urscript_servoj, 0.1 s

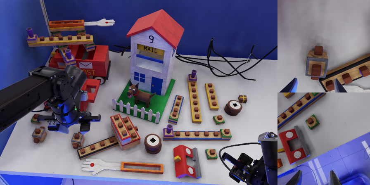R joints 9 53 45 -45 5 41, 255 -277 151, 57 0 -82, -47 -82 -33, 31. L joints -19 122 102 -60 -2 -18, 428 161 72, 13 -3 -99, -3 -100 2, 44. Camera 8 -6 701, 68 -4 -73, -2 -100 3
servoj([0.1585, 0.9323, 0.7849, -0.7855, 0.0798, 0.7181]) # right
rq_move(163) # right
servoj([-0.3301, 2.1372, 1.7838, -1.0419, -0.0366, -0.3081]) # left
rq_move(123) # left

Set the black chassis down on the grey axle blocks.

rq_move(162) # right
servoj([-0.3593, 2.1623, 1.8470, -1.0932, -0.0018, -0.8072]) # left
rq_move(121) # left
